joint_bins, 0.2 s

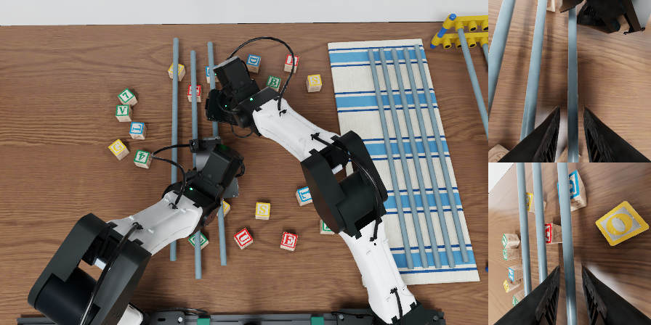R joints 34 140 106 -20 -11 40, 490 98 37, 39 46 -80, 4 -87 -49, 31. L joints -34 96 41 -3 -15 -35, 327 89 44, 57 -6 -82, 7 -99 12, 31. Camera 17 31 925, 35 0 -94, -1 -100 0

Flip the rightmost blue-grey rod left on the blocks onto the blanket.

128 127 127 129 130 128 78 128 128 128 128 128 128 80
